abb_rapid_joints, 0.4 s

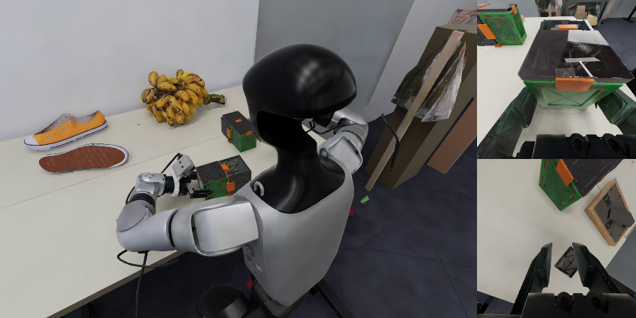R joints -48 -74 25 -19 32 79 35, 309 -260 88, 46 -1 -89, 60 -73 32, 31. L joints -55 48 -60 31 -47 -14 -70, 283 39 44, -12 -90 -41, -99 13 1, 73. Camera -175 232 572, 62 -43 -66, -57 -83 0
T_ROB_R: MoveAbsJ [-47.9,-74.4,25.1,-18.7,32.1,79.2,34.7], vmax, fine, tool0;
T_ROB_R: g_MoveTo 30.9;
T_ROB_L: MoveAbsJ [-54.7,48.4,-59.8,31.1,-46.7,-13.9,-69.5], vmax, fine, tool0;
T_ROB_L: g_MoveTo 73.1;

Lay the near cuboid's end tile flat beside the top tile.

T_ROB_R: MoveAbsJ [-90.8,-70.1,78.9,-25.4,8.8,65.9,65.4], vmax, fine, tool0;
T_ROB_R: g_MoveTo 30.0;
T_ROB_L: g_MoveTo 60.0;
